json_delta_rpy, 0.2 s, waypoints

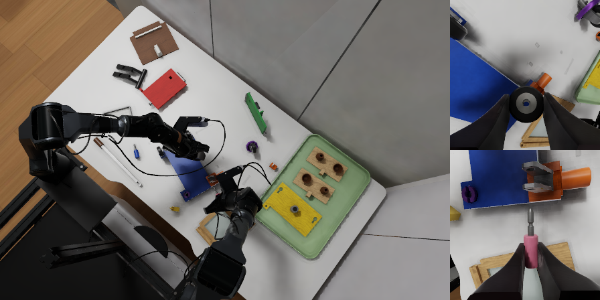R 258 -172 56, -16 33 -93, 88 -38 -29, 13. L 315 -26 102, 15 -47 -87, 44 -76 48, 35. Camera 204 -239 1191, 16 14 -98, 64 -77 0

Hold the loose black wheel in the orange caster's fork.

{"right": {"grip": 0.00}, "left": {"position": {"x": -9.8, "y": -19.0, "z": 1.6}, "rotation": {"roll": -4.9, "pitch": 10.1, "yaw": 7.1}, "grip": 0.00}}
